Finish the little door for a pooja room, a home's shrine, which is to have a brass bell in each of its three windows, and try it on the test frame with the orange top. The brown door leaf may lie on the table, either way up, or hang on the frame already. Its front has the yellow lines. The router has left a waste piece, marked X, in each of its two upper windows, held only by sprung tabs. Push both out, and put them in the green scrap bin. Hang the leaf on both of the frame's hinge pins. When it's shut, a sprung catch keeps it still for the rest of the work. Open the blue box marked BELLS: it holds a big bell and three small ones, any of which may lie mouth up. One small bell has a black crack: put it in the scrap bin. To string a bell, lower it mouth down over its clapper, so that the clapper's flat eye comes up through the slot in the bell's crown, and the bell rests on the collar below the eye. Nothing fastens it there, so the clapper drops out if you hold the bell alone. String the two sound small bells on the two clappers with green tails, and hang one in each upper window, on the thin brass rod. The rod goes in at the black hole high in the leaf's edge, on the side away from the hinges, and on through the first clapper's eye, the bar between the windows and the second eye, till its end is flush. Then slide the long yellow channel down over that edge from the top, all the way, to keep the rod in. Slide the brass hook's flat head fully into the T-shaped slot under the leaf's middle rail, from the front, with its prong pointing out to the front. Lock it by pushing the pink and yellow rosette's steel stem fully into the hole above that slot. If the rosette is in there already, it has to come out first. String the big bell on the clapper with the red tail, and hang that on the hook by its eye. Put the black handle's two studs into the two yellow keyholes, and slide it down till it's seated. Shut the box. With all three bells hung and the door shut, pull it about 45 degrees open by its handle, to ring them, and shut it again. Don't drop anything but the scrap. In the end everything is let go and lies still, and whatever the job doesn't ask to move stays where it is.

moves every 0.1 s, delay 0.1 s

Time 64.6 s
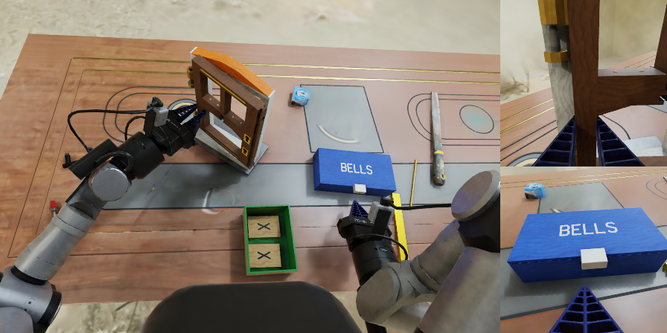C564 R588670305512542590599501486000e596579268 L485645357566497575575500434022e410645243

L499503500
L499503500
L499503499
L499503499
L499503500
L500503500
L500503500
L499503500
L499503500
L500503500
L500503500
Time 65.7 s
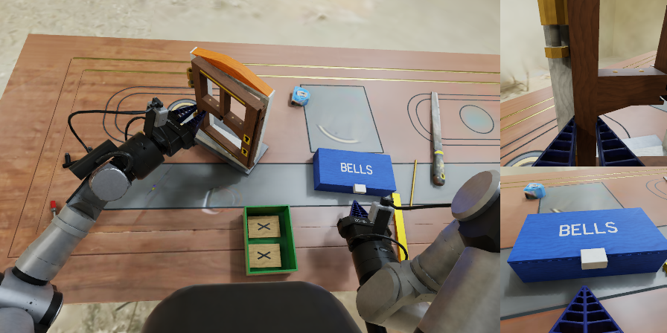C564 R588670305512542590599501486000e596579268 L485645357566497575575499434022e411646243

L499506499
L499508499
L499511500500499500490
L499511500e519518491
L499509500500498500490e512513493
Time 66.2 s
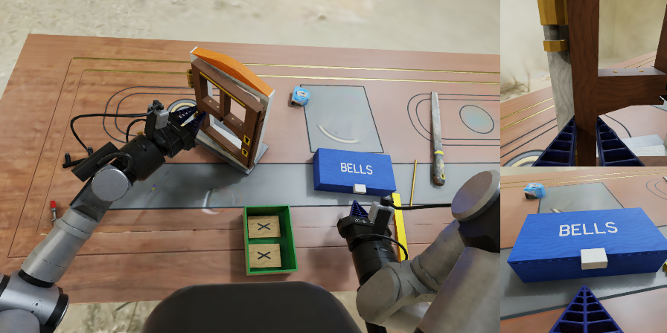C564 R588670305512542590599501486000e596579268 L485647357565496576576500435022e412648242

L499504500500496500490
L500503500500495501490
L500502500500495501490
L500502500500496501490
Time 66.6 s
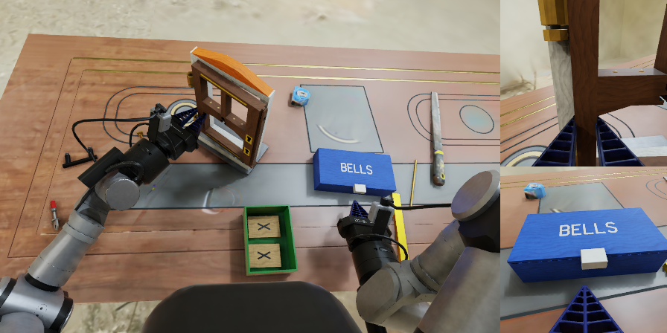C564 R588670305512542590599501486000e596579268 L485648357560496580580499439022e415650241

L499502500500496500490
L499502500500496500490
L499502501500495500490
L499502500500497500520
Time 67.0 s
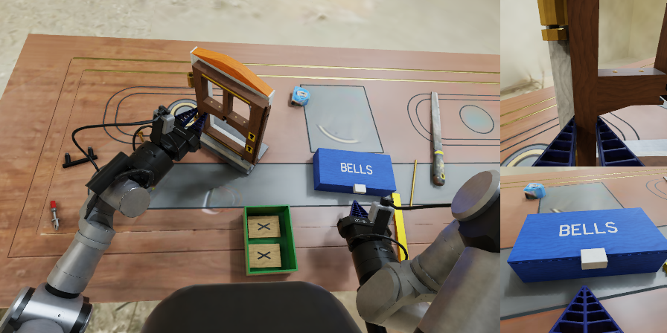C564 R588670305512542590599501486000e596579268 L485648358555496583583500444022e421655237

L499502499499499500520
L500502500499500501516
L501506499
L501507499
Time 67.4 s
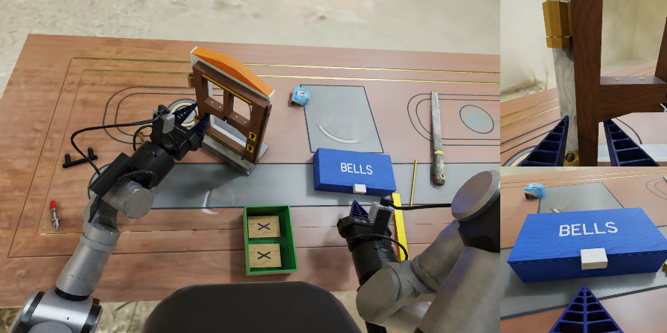C564 R588670305512542590599501486000e596579268 L485647358554495584584499446041e425657236

L501507499
L501507499
L501507499
L501507498
L501507498
L500505499
L500505499
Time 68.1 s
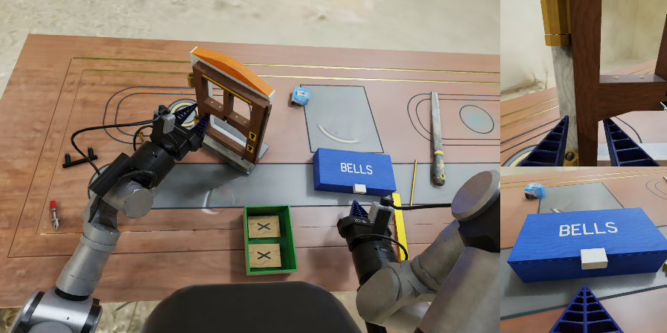C564 R588670305512542590599501486000e596579267 L485647358554496584584499446041e425657236

L501505499
L501505499
L500505499
L500505499
L501505499
L501505499
L501505499
L500505499
R502500500e501499499 L500505499
R506499499499501498500e505498496 L501504499
R513498499499503496500e510495491 L501504499
R519497497499504494500e515495486 L500504499
R521497497498504494500e520493481 L500504499
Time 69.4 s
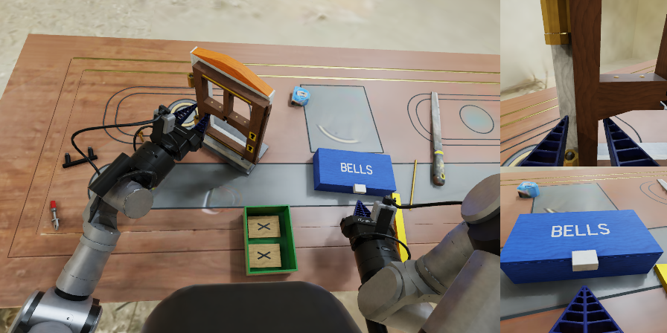C564 R593669305517542589599495484000e600577263 L485647358554496584584500446041e425657236

R524496496498506494500e523492475 L500503499
R527496495497506494500e525493471 L501503499
R526498493496506494500e526494466 L500504499
R527499490495507494500e527497461 L500503499
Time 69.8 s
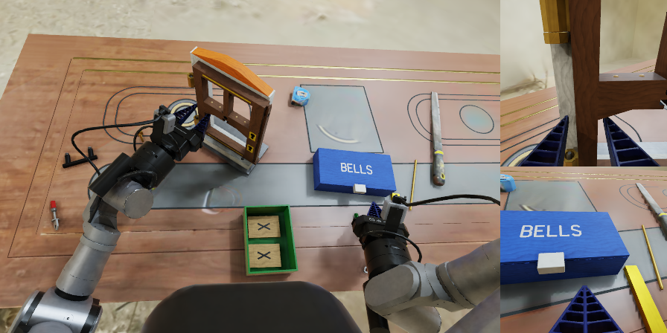C564 R602668303527544586596485478000e608575254 L485648358554496584584500446041e425657236

R522501489495506496500e527501457 L500503499
R517502489495504498500e525504453 L500503500
R513504488495504500500e523508450 L500503500
R508505489495503502500e520513448 L500503499
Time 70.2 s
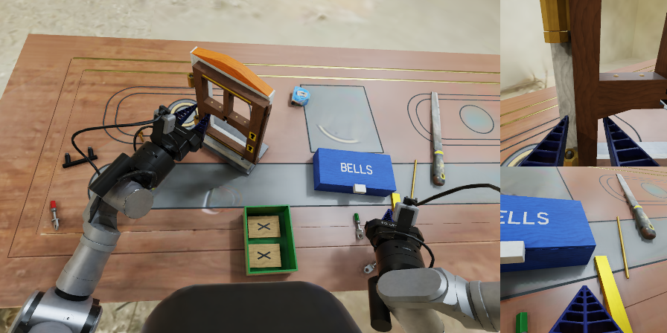C564 R611669298536549580593477472000e619576236 L485648358554496584584499446041e425657236

R501506491495501503500e516518448 L500502499
R496506494497499505500e511522450 L500502499
R489508495498498507500e508528451 L500502499
R488503499500497506500e503532453 L500502499
